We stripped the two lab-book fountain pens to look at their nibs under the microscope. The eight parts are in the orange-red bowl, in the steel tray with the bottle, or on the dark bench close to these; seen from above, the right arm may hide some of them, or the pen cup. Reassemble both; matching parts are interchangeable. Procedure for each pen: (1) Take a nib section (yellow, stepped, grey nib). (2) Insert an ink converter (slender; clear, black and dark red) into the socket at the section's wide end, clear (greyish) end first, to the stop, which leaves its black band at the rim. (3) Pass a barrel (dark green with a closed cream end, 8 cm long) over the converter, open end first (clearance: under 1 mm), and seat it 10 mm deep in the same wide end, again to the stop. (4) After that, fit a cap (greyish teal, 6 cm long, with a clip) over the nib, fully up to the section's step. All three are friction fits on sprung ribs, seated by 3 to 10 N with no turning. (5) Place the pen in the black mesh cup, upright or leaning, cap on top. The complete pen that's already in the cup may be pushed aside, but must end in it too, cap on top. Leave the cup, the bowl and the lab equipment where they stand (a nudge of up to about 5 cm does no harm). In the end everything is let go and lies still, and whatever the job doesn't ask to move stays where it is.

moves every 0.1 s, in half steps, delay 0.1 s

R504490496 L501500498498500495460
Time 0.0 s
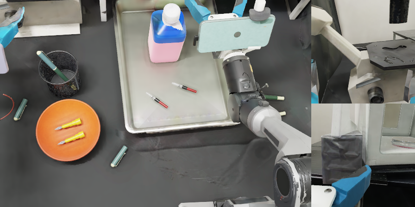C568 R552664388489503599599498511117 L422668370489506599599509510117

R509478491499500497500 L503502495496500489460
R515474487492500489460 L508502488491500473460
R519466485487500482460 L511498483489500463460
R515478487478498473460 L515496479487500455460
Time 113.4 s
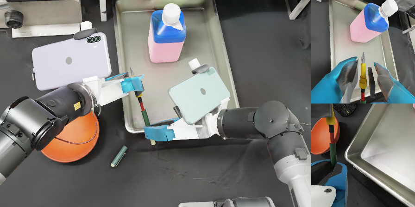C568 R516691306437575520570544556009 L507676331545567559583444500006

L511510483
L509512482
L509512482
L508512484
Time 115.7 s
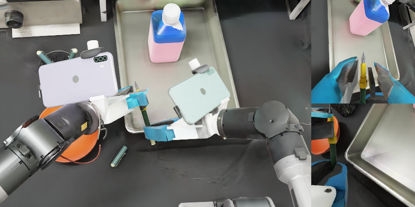C568 R516691306437575521570544556009 L510680325545567560583445500006

L509512482
L511518474
L516520468
L519524462
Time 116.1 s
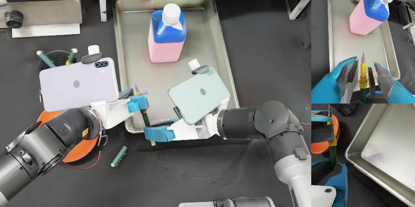C568 R516692306437575520570544556009 L510681323544566561584445499006

R500498504 L521530457495500497495
R498496508 L524534452493500496495
R498494513 L523530458492502498495
R498492517505504503492 L522526464490502497495
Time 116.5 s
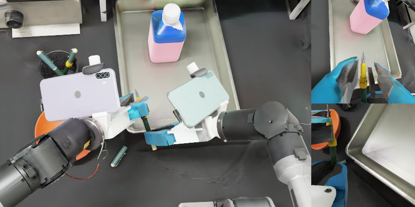C568 R517693303438576517569544557009 L511682321543565563584446498006

R496490521505504503492 L523524467490502497495
R497490519505504503492 L523524467488502496495
R497490519505504503492 L522524469488502496495
R499492515 L522522469488502496495
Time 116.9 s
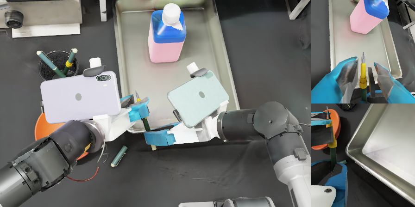C568 R516693304437576517569544557009 L511682320543565563584446498006

R501494512 L514512485490502497495
R501494512 L507502499491502496495
R501494512 L507500504493502496495
R501494512 L505498507495502497495
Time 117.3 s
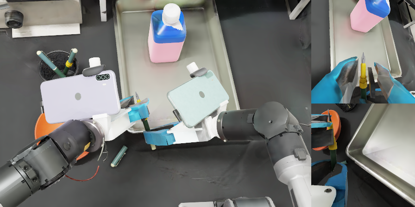C568 R516692304437576518569545557009 L511683320543566562584445499006

R501496512 L504496509
R503496508 L504494511
R503500504 L501494512
L501498507
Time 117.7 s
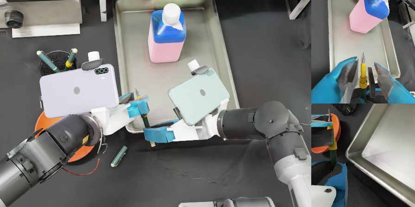C568 R516691306437575520570544557009 L511681322544566561583445499006

R502504496 L500500504
R503504495
R503504495
R503504495
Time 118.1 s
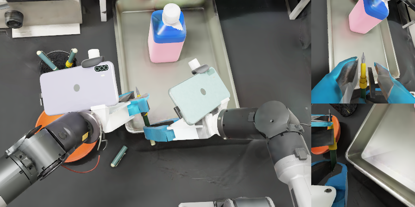C568 R516691306436575520570544557009 L511681322545566560583444499006

R500504496
R500504496
R501504494
R500502496
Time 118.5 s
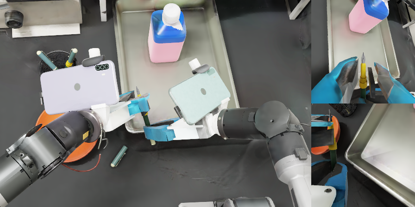C568 R516691306437575521570544556009 L511681322545566560583445499006

R500502496
R500502496
R500502496
R500502496
R500502496
R500502496 L500500500500500500528
R500502496 L500500500500500500528
R498502495 L498500504502500501520
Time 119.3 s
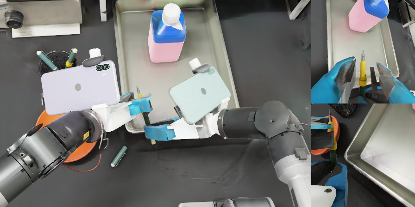C568 R516691308437574522570543556009 L512682321546567559583444500021

R498506481494496499492 L487498512
R499508479494494499492 L487498513504498504500
R500506482496496500492 L489498513
R501506485 L491498509
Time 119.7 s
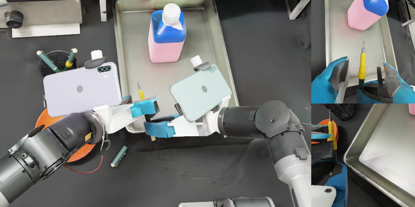C568 R516690308437574523571543556009 L513682321546567559582443500032

R501506489 L489490499
R502506492 L486482488
R503506495 L480476477494492495500
R502504496 L479470471490486488500
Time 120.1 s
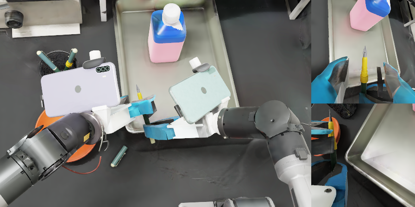C568 R516691307436574521570544556009 L511682320544568559583445501032

L485480472482478482500
L494488477476472477500
L499496479472468475500
L501500480472466475500
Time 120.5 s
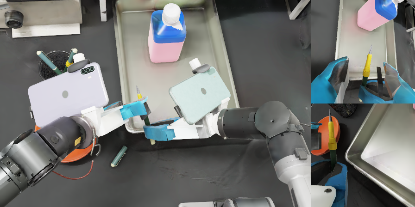C568 R516691307436574521570544556009 L507680317542570558578440516032

L501500480472466475500
L501500480472464475500
L502500479472464475500
L502500479472464475500
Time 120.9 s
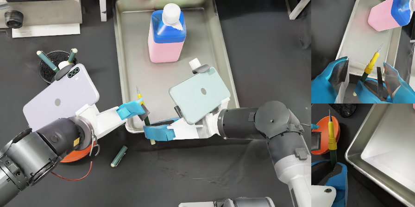C568 R516691307436574521570544556009 L506682315539574555565436540032

L502502479472464475500
L504500478472464475500
L502500479474464476500
L502500479473462478500
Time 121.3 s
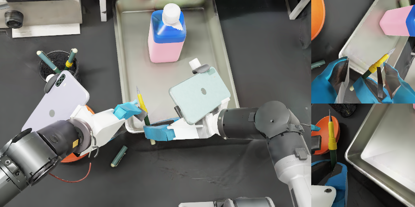C568 R516691307436574521570544556009 L506684312536577552548437561032

L502502479473462478500
L502502479473462478500
L503504477473462478500
L501504476472462479500
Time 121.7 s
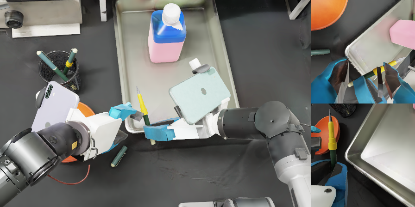C568 R516691307436574521570544556009 L505686309533581548526443578032

L499506475471462481500
L499508475473462482500
L499506475473460482500
L500508478473460482500
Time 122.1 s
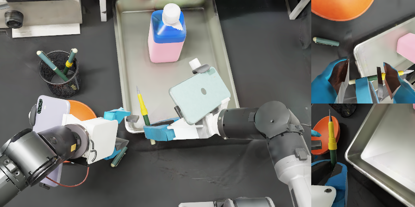C568 R516691307436574521570544556009 L503688306531585544504453588032

L499510475472460484500
L500510473474460485500
L497512474473460487500
L498514472473460487500
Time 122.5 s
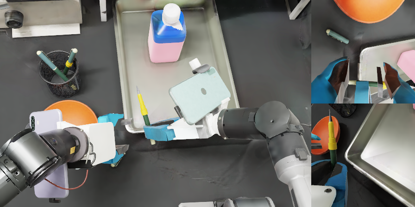C568 R516691307436574521570544556009 L502690303528588539480466592032

L496516471472460488500
L496516471472458488500
L494518468473458491500
L494518468473458491500
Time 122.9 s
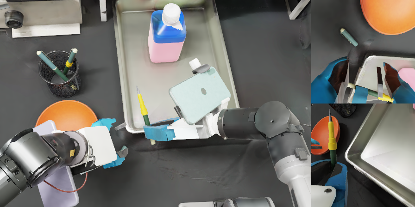C568 R516691307436574521570544556009 L500693300524591533457480588032

L493520465472458493500
L493522465472458493500
L491522464473458496500
L493520465475462496500
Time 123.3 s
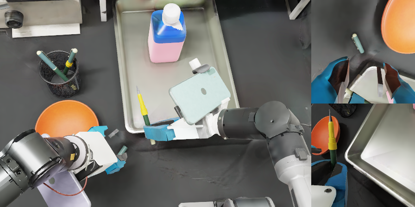C568 R516691307436574521570544556009 L498695296521594526436493577032

L495518470481472497500
L496514473483478498500
L496512476485480499500
L495514475485480499500
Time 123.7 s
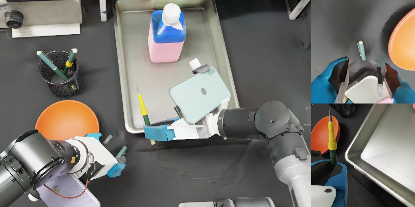C568 R516691307436574521570544556009 L497697293518596521424500565032

L496512476487482500500
L498510477487484498500
L496512476487484500500
L498510481491490500500
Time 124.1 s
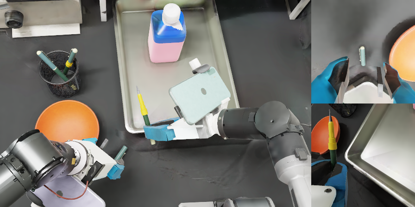C568 R516691307436574521570544556009 L495698291516597517417504556032

L499508484493494501500
L502506487
L502506487
L504504488
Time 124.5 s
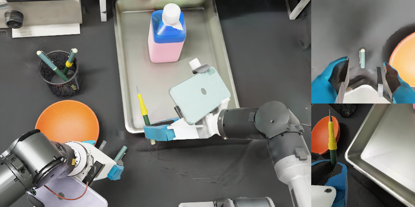C568 R516691307436574521570544556009 L495699290515598516415505553032

L504504488
L503504490
L503502495
hold
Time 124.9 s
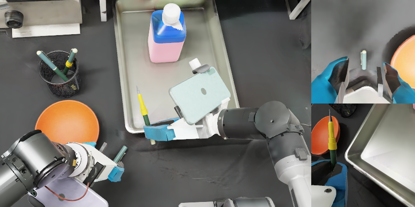C568 R516691307436574521570544556009 L495699289515598515415505553032

hold
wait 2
L507508513499500502500
L515516523496500504500
L519534530493500510500
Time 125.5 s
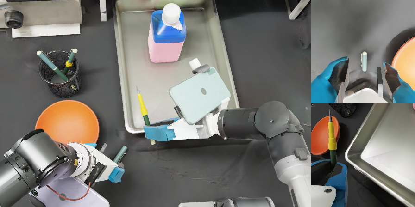C568 R516691307436574521570544556009 L496701289514598513415505553032

L519546534489502513500
L512558526487502516500
L505564521487502516500
L502552514489502513500
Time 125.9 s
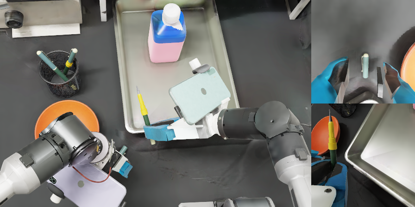C568 R516691307436574521570544556009 L498710292506600505415503553032

L498540513494500508500
L500524513
L501514516502500501500
L503510517
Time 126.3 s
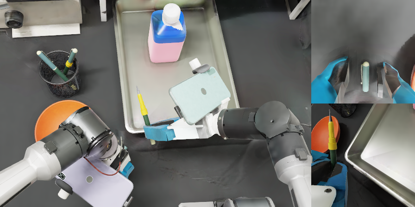C568 R516691307436574521570544556009 L498716291501600499415501553032

L503508517
L501508516
L501508516
L502508514503502499467
L502508514503502499467
L501508512502502501481
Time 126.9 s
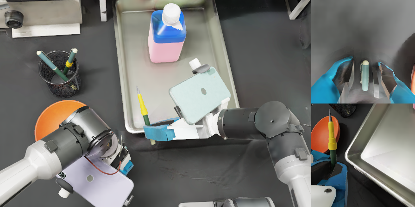C568 R516691307436574521570544556009 L499717292501600500415501552015

L497504505502502501490
L497504505502500501490
L498504504500500500490
L498504504
L498504504
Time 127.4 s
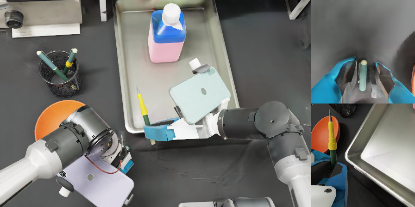C568 R516691307436574521570544556009 L499717293501600500415501553010

L496492503503500499490
L497480501
L497446501512500490490
L499412502518500482490
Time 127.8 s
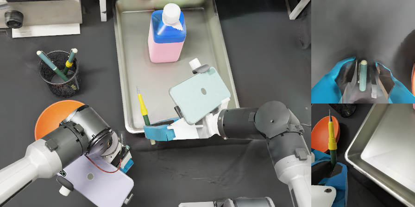C568 R516691307436574521570544556009 L499716293502600501415501553010

L496398516528506480490
L494404530533512483490
L485430548537522494490
L481450564538528501490
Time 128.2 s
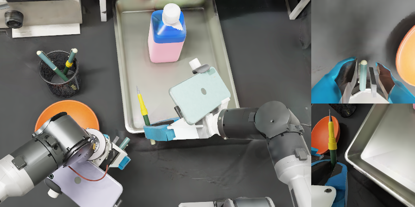C568 R516691307436574521570544556009 L499705296511598514418501557010

L480460571539534506490
L481460569538536508490
L485456566539536511490
L487454563539536511490
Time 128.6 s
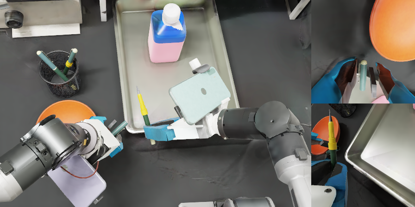C568 R516691307436574521570544556009 L495701307511595530430486570010

L488452559537536512490
L489450557536536513490
L491448554535536515490
L491448549535538515490
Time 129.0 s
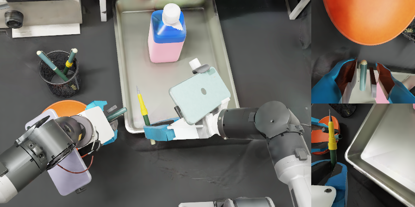C568 R516691307436574521570544556009 L494698317511589544447467579010

L493446546534538517490
L494446544534538517490
L496446540533536519490
L496446538533536519490
